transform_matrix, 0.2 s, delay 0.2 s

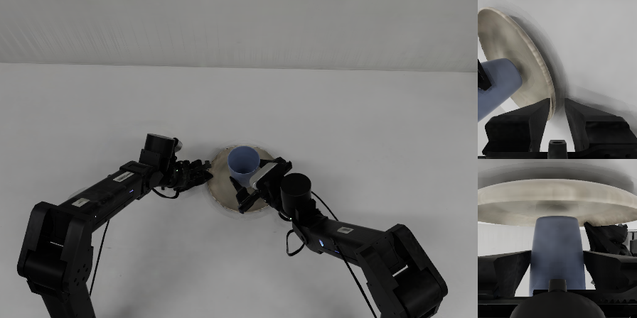R 422 1 69, 67 68 -28, -71 70 0, 72. L 424 100 18, 33 -60 -73, -3 76 -65, 20. Camera 12 -10 881, 48 3 -88, 4 -100 -1
right matrix: -0.197 -0.713 0.673 0.422 -0.205 0.701 0.683 0.001 -0.959 -0.003 -0.284 0.069; gripper: 0.072
left matrix: -0.944 -0.032 0.328 0.424 -0.236 0.761 -0.605 0.100 -0.231 -0.649 -0.725 0.018; gripper: 0.020

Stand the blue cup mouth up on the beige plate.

right matrix: -0.203 -0.714 0.670 0.423 -0.208 0.700 0.683 -0.001 -0.957 -0.001 -0.291 0.056; gripper: 0.050
left matrix: -0.946 -0.019 0.324 0.424 -0.228 0.750 -0.621 0.097 -0.231 -0.662 -0.713 0.021; gripper: 0.021
